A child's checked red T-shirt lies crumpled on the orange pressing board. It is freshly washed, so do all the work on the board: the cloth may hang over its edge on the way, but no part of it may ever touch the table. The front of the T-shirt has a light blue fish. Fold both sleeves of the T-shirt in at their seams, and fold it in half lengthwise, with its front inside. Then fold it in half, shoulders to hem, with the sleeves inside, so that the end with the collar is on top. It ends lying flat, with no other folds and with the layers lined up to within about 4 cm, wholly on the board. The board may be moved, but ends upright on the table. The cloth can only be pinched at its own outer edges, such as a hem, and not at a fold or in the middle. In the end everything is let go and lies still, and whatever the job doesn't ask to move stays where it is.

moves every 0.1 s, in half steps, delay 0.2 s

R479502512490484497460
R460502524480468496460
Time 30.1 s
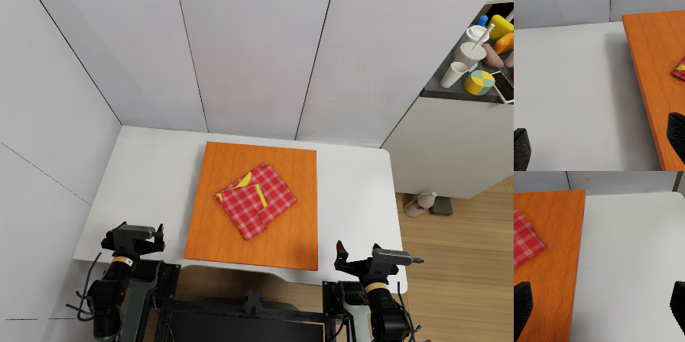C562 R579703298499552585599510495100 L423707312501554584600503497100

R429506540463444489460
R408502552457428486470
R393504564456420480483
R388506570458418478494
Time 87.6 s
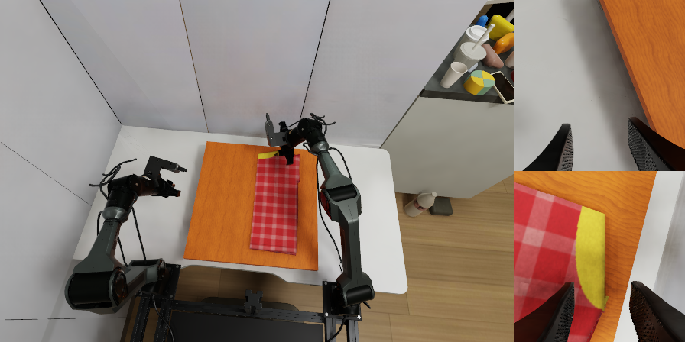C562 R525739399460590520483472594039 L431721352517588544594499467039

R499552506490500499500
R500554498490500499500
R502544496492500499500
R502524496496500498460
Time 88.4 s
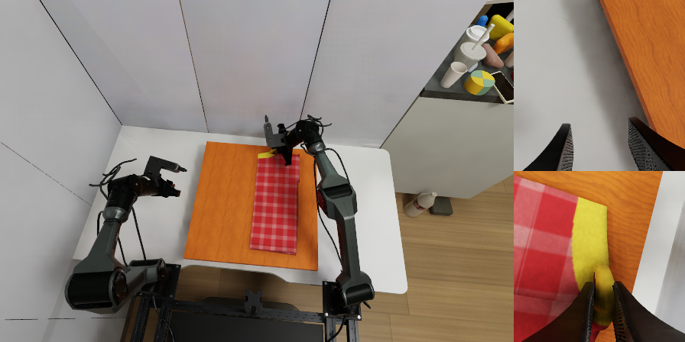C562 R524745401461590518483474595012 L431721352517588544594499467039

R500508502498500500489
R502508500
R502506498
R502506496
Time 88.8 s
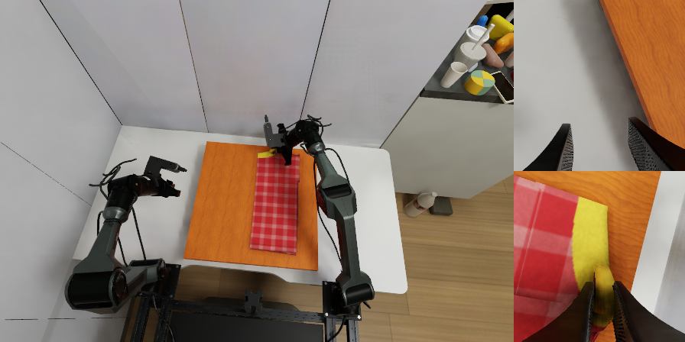C562 R524746401461590518483473595012 L431721352517588544594499467039

R502506496
R502504498
R502504498
R502504498
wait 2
R500472496512500497490
R499442494524500494490
R499398484545502490490
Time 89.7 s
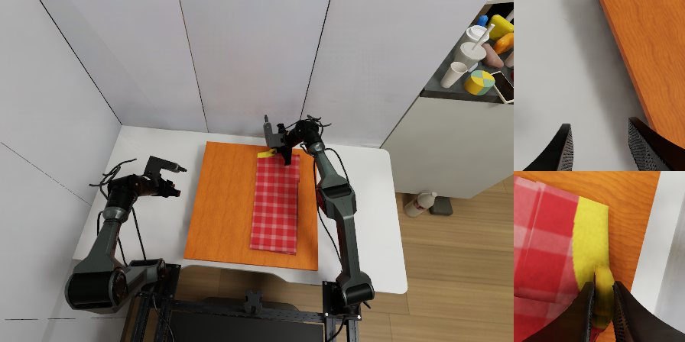C562 R524746401460590518483474595012 L431721352517588544594499467039

R494356482565502486490
R489336467573504486490
R486332453573506486490
R488344435561510489490
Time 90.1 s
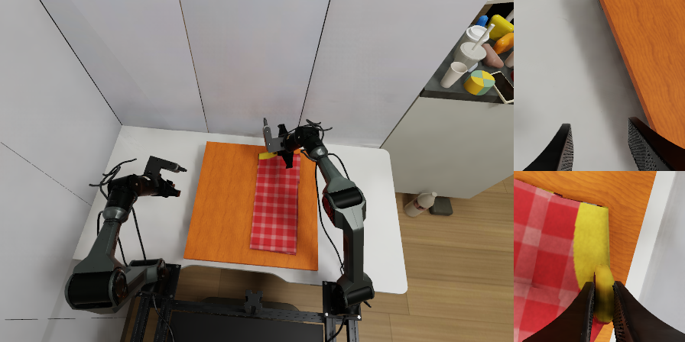C562 R525735395467588534481459589012 L431721352517588544594499467039

R489350423553512489490
R488360411543514492490
R487368401538514495490
R488388389534514499490
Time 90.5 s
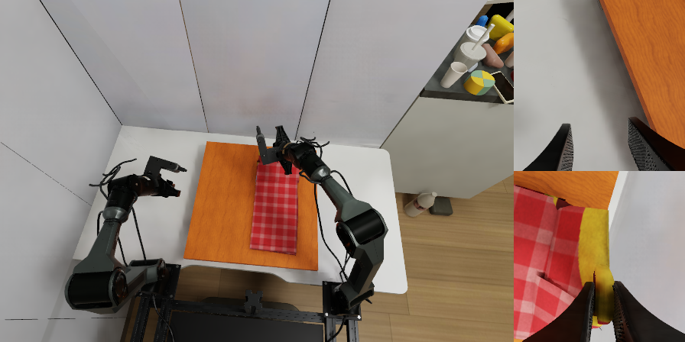C562 R523714383478578559478437575012 L431721352517588544594499467039

R491406376530514501490
R492438366522516504490
R492462360516518505490
R494488358513520507490
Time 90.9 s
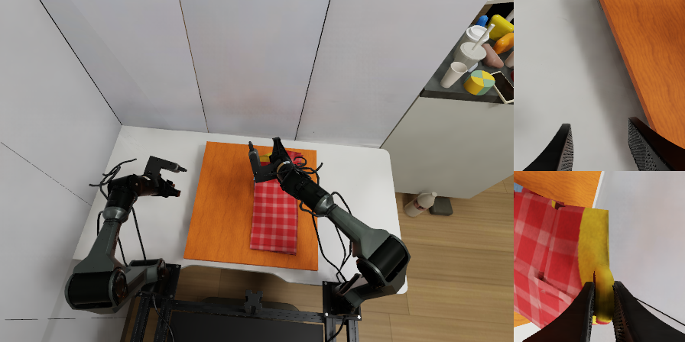C562 R521700367485569571480428566012 L431721352517588544594499467039

R494506360509522509490
R497530368505520512490
R497546376501520516490
R498568388494518519490
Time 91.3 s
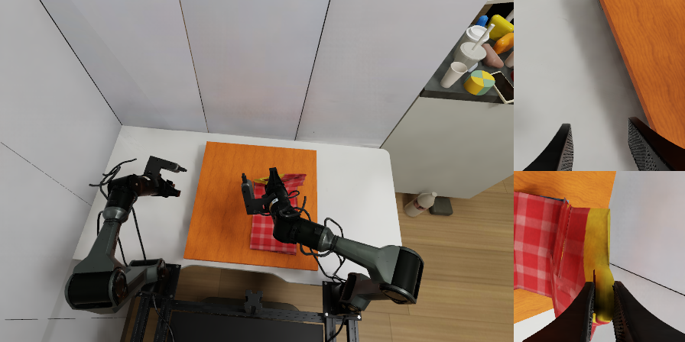C562 R518700340493565576487424563012 L431721352517588544594499467039

R497582396488518521490
R496598408482518522490
R494612412476520522490
R494610426474518520490
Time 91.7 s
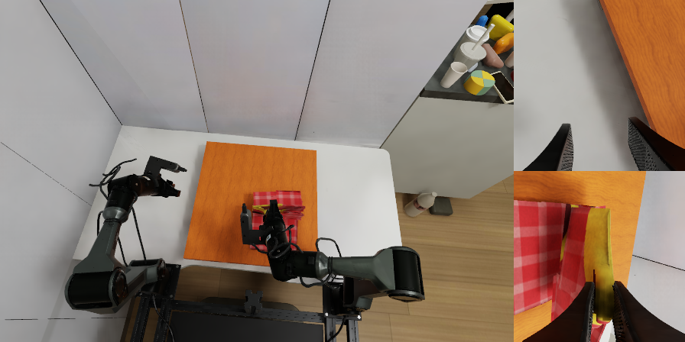C562 R517712321495567574498426567012 L431721352517588544594499467039

R488602435474514522490
R488580453478508520490
R487564465479506518490
R488536479487502513490
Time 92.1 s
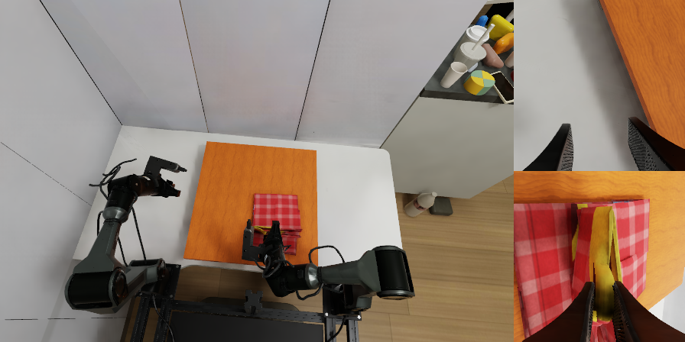C562 R518730310497576565512436575012 L431721352517588544594499467039

R491516487493500509490
R495506492496498504490
R495504494
R495504494
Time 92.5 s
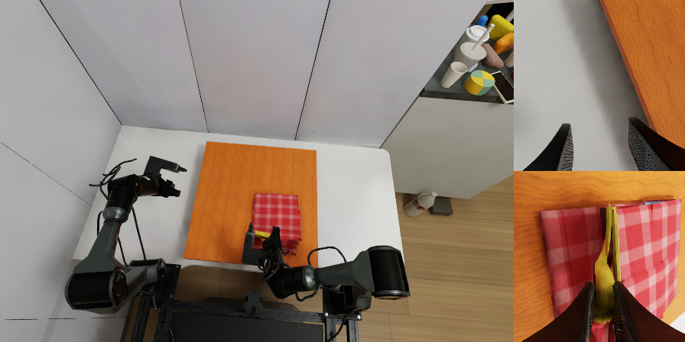C562 R517735307494579561517441579012 L431721352517588544594499467039

R495502494
R496502496
hold
hold
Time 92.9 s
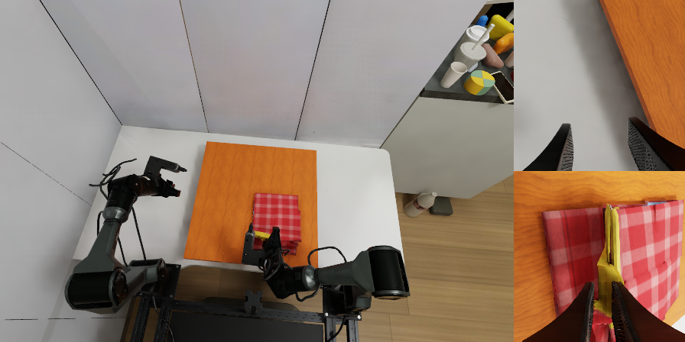C562 R517736306494580560517441579012 L431721352517588544594499467039

hold
hold
hold
hold
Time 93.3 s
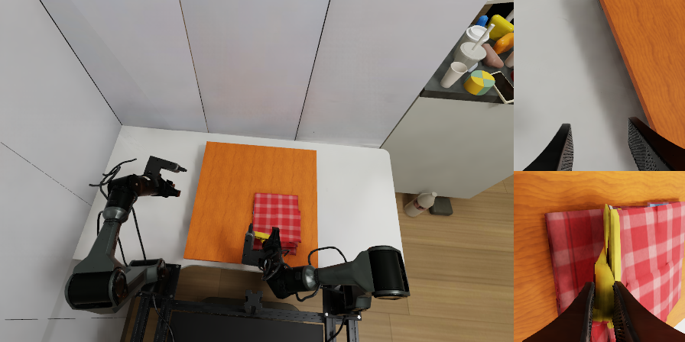C562 R516736306493580560517442580012 L431721352517588544594499467039

R500498500500500500529
R500498500500500500529
R500498500500500500522
hold
hold
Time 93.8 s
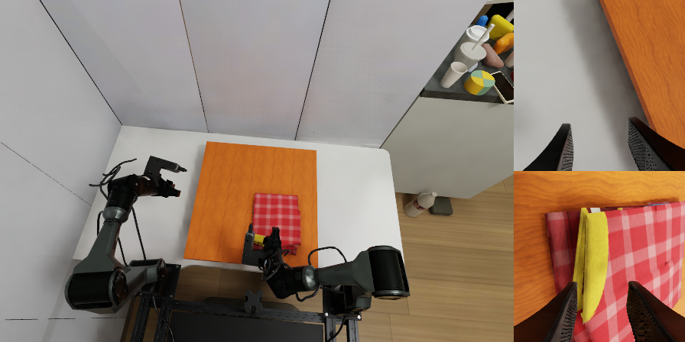C562 R516736306493580560517442580037 L431721352517588544594499467039

hold
hold
R501486486
R500474474
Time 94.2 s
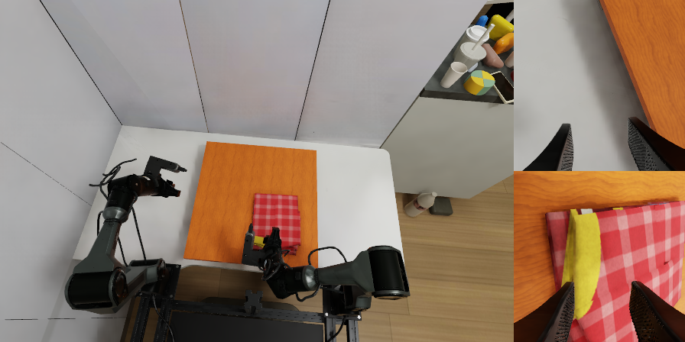C562 R516736306493580560517442580039 L431721352517588544594499467039

R518446472492502505500
R534424477483504510500
R574422496467512515500
R606434513455518518500
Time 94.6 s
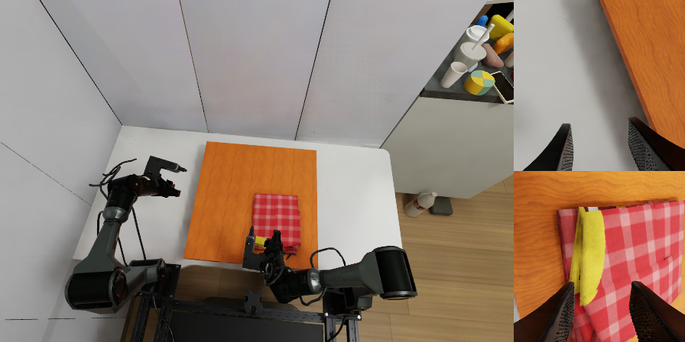C562 R517731302491581557518445581039 L431721352517588544594499467039

R629454527457524518500
R639472530464526519500
R637488530475530518500
R631494529487532517500
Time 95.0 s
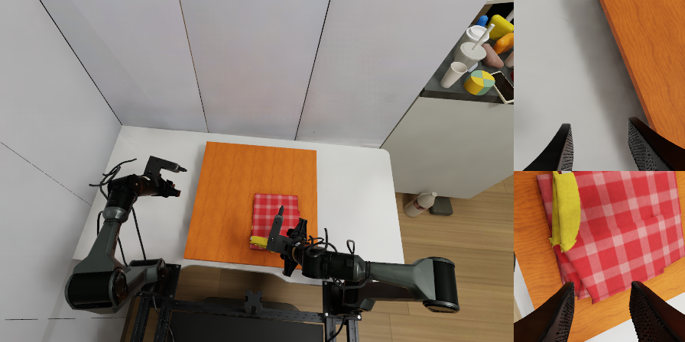C562 R534720305485591540534467588039 L431721352517588544594499467039

R611498524497530514500
R592498522505528512500
R566498520509522507500
R548498518511518507500
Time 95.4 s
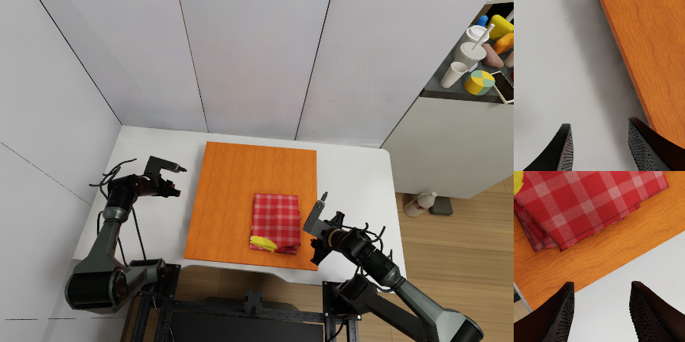C562 R556719309485592535553478582039 L431721352517588544594499467039

R525498514508510505500
R509498509506504503500
R501496508
R499496506
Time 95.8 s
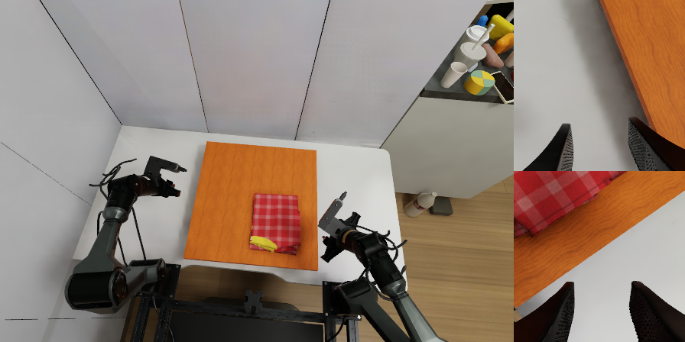C562 R564719311486591540561476575039 L431721352517588544594499467039

R499498506
R499498506
R499498506
hold
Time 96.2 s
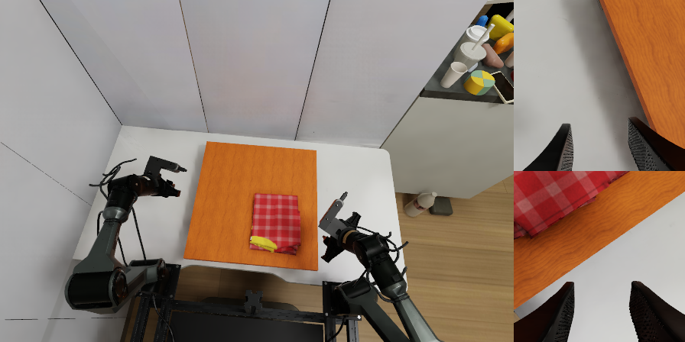C562 R564718311485590541561476575039 L431721352517588544594499467039

hold
hold
hold
hold
